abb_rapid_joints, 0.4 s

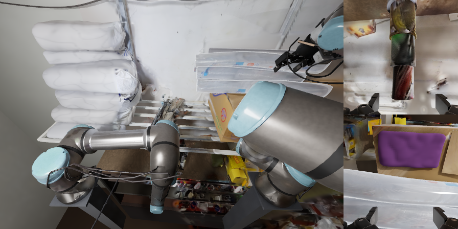R joints 44 -127 111 -96 -70 -42, 374 -526 982, 48 -1 -88, 1 100 -1, 87. L joints -1 -6 104 -229 -16 -48, 379 -42 396, 96 -20 -21, 21 98 0, 88. Camera -254 2 1236, 76 2 -65, 2 -100 -1
T_ROB_R: MoveAbsJ [44.0,-126.6,110.9,-95.6,-70.3,-41.7], vmax, fine, tool0;
T_ROB_R: g_MoveTo 87.3;
T_ROB_L: MoveAbsJ [-1.1,-5.9,103.8,-228.5,-16.4,-48.1], vmax, fine, tool0;
T_ROB_L: g_MoveTo 87.6;

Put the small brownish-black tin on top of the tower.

Stop;
